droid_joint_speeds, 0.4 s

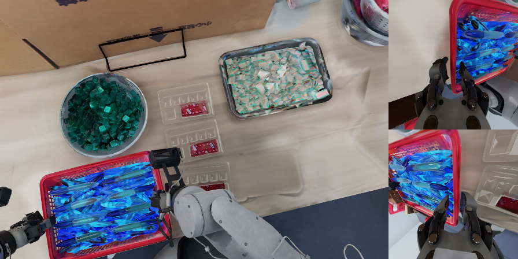R joints -86 -96 46 -104 -79 45 73, 274 117 72, 25 41 -88, 0 -91 -42, 25. L joints 114 -41 -109 -99 12 -12 -66, 274 409 70, 26 -41 -87, 0 -90 43, 25. Camera 237 39 926, 21 -5 -98, -22 -98 0

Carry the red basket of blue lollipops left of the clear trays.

[-0.01, 0.06, -0.02, -0.21, -0.10, 0.07, 0.20, 0.78, 0.12, 0.03, -0.20, -0.07, -0.10, -0.01, -0.10, 0.79]
